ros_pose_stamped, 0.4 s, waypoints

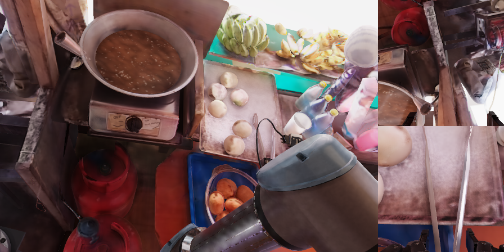R 474 -460 45, 25 5 -97, 15 -99 -1, 51. L 372 369 439, 48 0 -88, 0 100 0, 88. Camera -15 -12 912, 53 -12 -84, 19 -95 26
right_pose: {position: {x: 0.4739, y: -0.4596, z: 0.0450}, orientation: {x: -0.989, y: -0.076, z: -0.129, w: 0.013}}
right_gripper: {position: 0.0508}
left_pose: {position: {x: 0.3720, y: 0.3687, z: 0.4390}, orientation: {x: 0.002, y: 0.969, z: 0.001, w: 0.249}}
left_gripper: {position: 0.0876}

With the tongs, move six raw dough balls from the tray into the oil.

right_pose: {position: {x: 0.4723, y: -0.4600, z: 0.0396}, orientation: {x: -0.930, y: -0.065, z: -0.360, w: 0.041}}
right_gripper: {position: 0.0511}
